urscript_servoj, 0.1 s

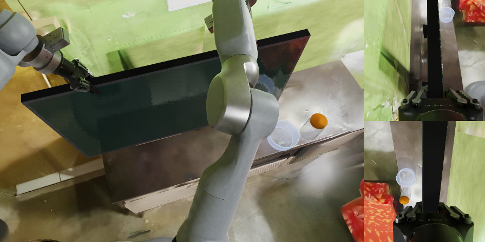R joints 72 66 -149 50 43 14 -79, 554 -590 546, 1 -43 -90, 100 2 0, 29. L joints 113 83 -70 -61 -90 28 70, 548 -70 542, 1 -43 -90, -100 -2 0, 29. Camera 4 -190 1286, 43 -12 -89, -27 -96 0
servoj([1.2557, 1.1563, -2.5942, 0.8695, 0.7568, 0.2364, -1.3804]) # right
rq_move(182) # right
servoj([1.9712, 1.4538, -1.2141, -1.0629, -1.5715, 0.4877, 1.2165]) # left
rq_move(183) # left

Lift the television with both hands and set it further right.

servoj([1.2446, 1.1528, -2.5864, 0.8525, 0.7635, 0.2483, -1.3816]) # right
rq_move(255) # right
servoj([1.9834, 1.4591, -1.2354, -1.0466, -1.5652, 0.4995, 1.2154]) # left
rq_move(255) # left
